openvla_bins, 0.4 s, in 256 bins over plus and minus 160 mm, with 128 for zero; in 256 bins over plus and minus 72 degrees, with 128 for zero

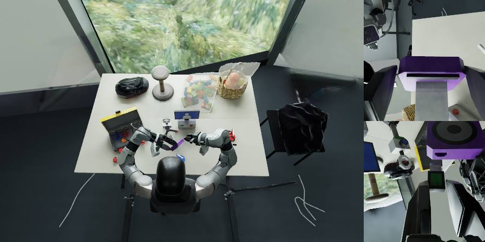R 26 83 998, -72 -1 69, -61 49 -62, 16. L -48 140 1021, 85 44 30, -49 44 75, 68. Camera 1193, 0 -47 -88

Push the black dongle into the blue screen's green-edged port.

129 128 127 127 127 127 0 128 128 128 128 128 128 82
